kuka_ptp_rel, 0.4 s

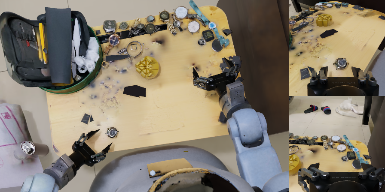R joints -90 81 30 115 5 -31 -4, 408 -211 115, 78 11 -61, 14 -99 0, 103. L joints 100 -53 -24 -102 -3 -1 31, 229 161 26, 45 -62 -64, -81 -59 0, 61. Camera 121 43 1341, 17 -3 -99, -16 -99 0

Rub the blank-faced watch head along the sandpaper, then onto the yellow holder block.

L: PTP_REL {A1 -0.34, A2 -0.12, A3 0.20, A4 0.41, A5 0.14, A6 -0.12, A7 -0.02}
L: GRIP(60.2)
